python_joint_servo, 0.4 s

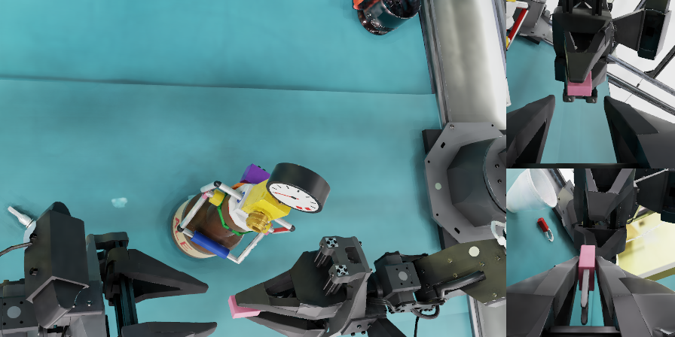R joints 25 11 45 31 -56 -78, -134 -7 165, -2 100 -5, 48 5 88, 9. L joints -30 8 51 -34 -66 -14, -132 42 173, -1 -100 1, -87 1 50, 35. Camera -114 199 696, 19 -38 -90, -9 -92 37
right.servo_j([0.431, 0.188, 0.777, 0.535, -0.984, -1.369])
right.gripper.move(0.009)
left.servo_j([-0.525, 0.132, 0.890, -0.591, -1.149, -0.236])
left.gripper.move(0.035)

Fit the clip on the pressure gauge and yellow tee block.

right.servo_j([0.428, 0.187, 0.767, 0.538, -0.988, -1.362])
right.gripper.move(0.000)
left.servo_j([-0.525, 0.146, 0.876, -0.592, -1.152, -0.235])
left.gripper.move(0.034)
